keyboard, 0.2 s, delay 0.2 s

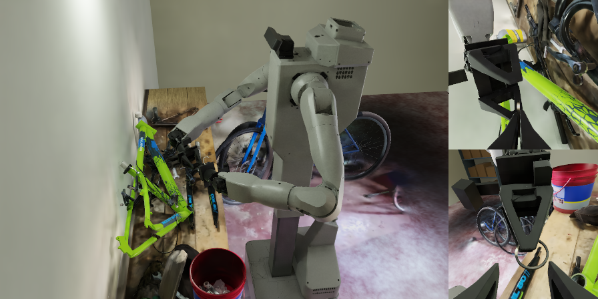R -128 1104 1480, 55 17 -82, -83 13 -54, 45. L -109 1100 1444, -49 29 82, 18 96 -22, 2. Camera 1332, 0 56 83, 100 0 0

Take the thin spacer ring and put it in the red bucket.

R> a13 f10 w22 i1 e1 j2 L> d4 r4 s28 k1 q3 l4 x2
